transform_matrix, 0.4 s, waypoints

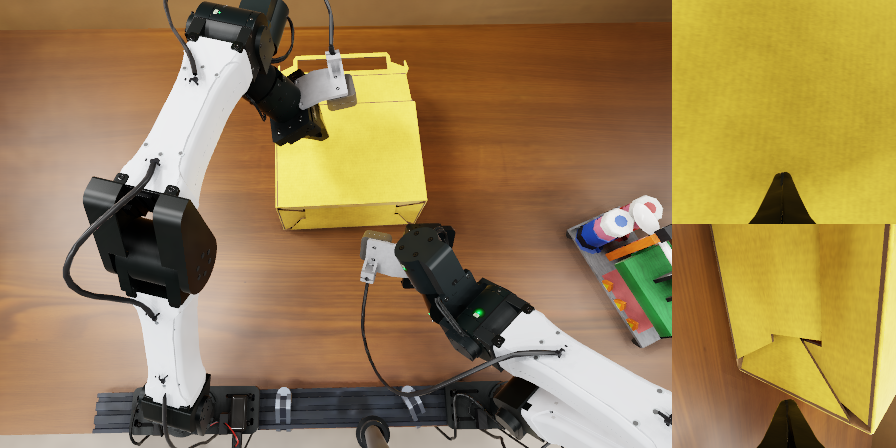R 272 -103 102, 74 8 -66, 67 -7 74, 0. L 412 44 169, -5 -54 -84, -98 -14 15, 0. Camera 61 29 791, 31 -1 -95, -2 -100 0
right matrix: -0.014 0.670 0.743 0.272 0.994 -0.073 0.084 -0.103 0.110 0.739 -0.665 0.102; gripper: 0.000
left matrix: 0.197 -0.979 -0.053 0.412 -0.833 -0.139 -0.536 0.044 0.518 0.150 -0.842 0.169; gripper: 0.000

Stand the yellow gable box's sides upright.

right matrix: 0.193 0.791 0.580 0.276 0.922 -0.348 0.169 -0.142 0.335 0.503 -0.797 0.099
left matrix: 0.525 -0.850 -0.044 0.420 -0.709 -0.408 -0.575 0.066 0.470 0.333 -0.817 0.173
